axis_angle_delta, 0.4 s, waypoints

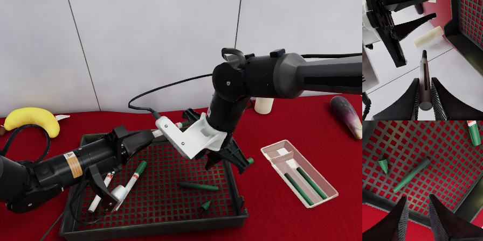R 349 -59 108, 10 18 -98, 79 58 19, 23. L 366 58 167, 54 -83 -16, 28 36 -89, 13. Camera -16 6 570, 73 -4 -69, -8 -100 -3

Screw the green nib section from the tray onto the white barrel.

right position: -4.6 -0.3 -7.1; rotation: -0.74 0.38 0.56 16.0; gripper: 2.4
left position: 0.0 0.0 0.0; rotation: 0.45 0.60 0.66 0.1; gripper: 0.0
